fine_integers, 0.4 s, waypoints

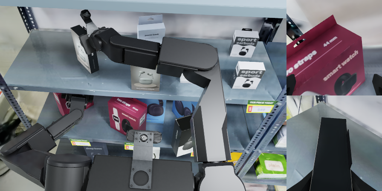R 494 245 545, 60 60 -53, 71 -71 0, 40. L 546 357 211, 87 28 -41, 16 -94 -31, 99. Camera -257 -20 1124, 65 4 -76, 7 -100 0
49444,24548,54499,-22735,-9388,-12614,3966,54649,35722,21129,-23765,396,-14609,9932

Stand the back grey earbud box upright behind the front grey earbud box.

50275,15493,55487,-18844,-13749,-10556,2982,54652,35727,21137,-23750,384,-14623,9932
